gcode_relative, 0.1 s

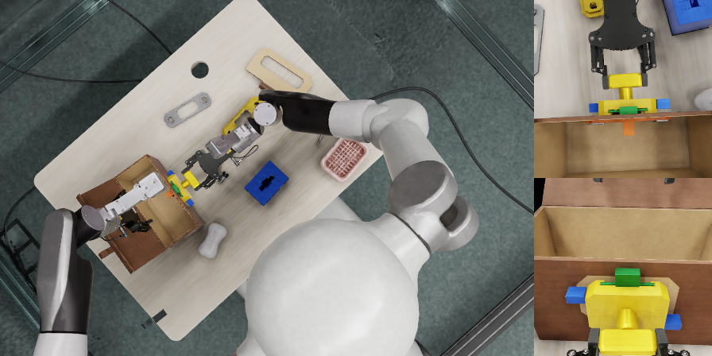R 372 61 79, 7 96 -27, 100 -7 0, 48. L 389 203 185, -3 -26 -96, -99 12 0, 69. Camera 182 -22 1421, 5 -4 -100, -67 -74 0

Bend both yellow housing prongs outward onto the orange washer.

T1 G91 G1 X0.0 Y0.0 Z0.0 A0.0 B0.0 C0.0 S2.9
T2 G91 G1 X-0.5 Y-0.7 Z0.1 A0.0 B0.0 C0.0 S69.2
